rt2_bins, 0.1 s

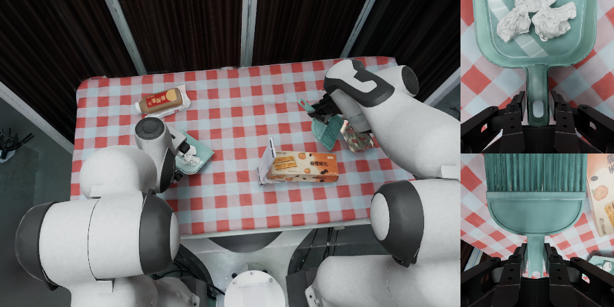R 516 -230 179, 25 45 -86, -86 52 2, 21. L 378 243 67, -3 5 -100, -65 -76 -2, 31. Camera 7 57 1192, 36 -2 -93, -7 -100 -1

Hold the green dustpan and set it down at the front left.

0 121 121 125 122 132 122 254 125 130 128 127 128 133 255
